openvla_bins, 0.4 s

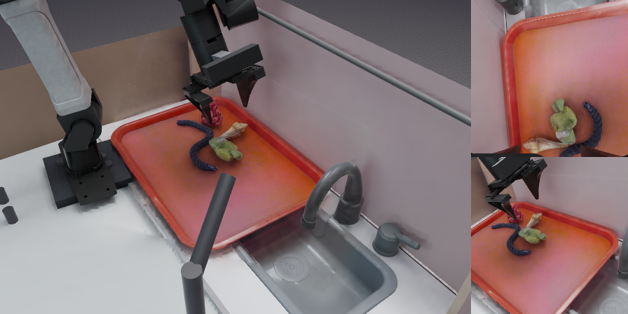R -18 -90 823, 34 84 42, -86 46 -23, 74. Camera 557, 0 -78 -63

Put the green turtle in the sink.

130 131 129 130 133 134 255
